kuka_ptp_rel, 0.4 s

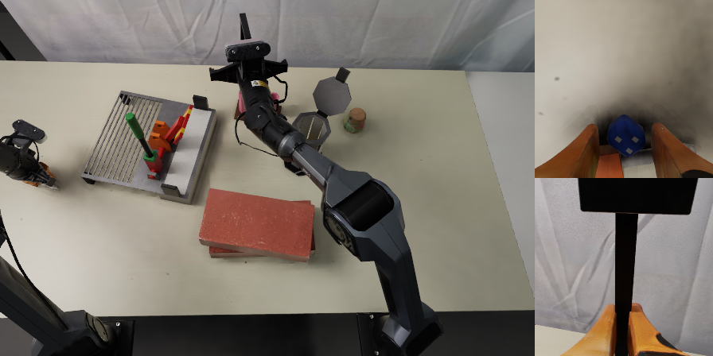R joints 34 131 -104 70 -24 -61, 588 4 237, 97 17 -18, 17 -99 0, 10. L joints 31 127 -86 -12 51 69, 387 497 19, 15 -9 -98, -48 -88 0, 40. Camera 0 1 847, 41 -6 -91, -3 -100 5

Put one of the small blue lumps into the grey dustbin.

R: GRIP(0.0)
L: PTP_REL {A1 -0.09, A2 0.11, A3 -0.25, A4 0.23, A5 0.26, A6 -0.43}
L: GRIP(0.0)
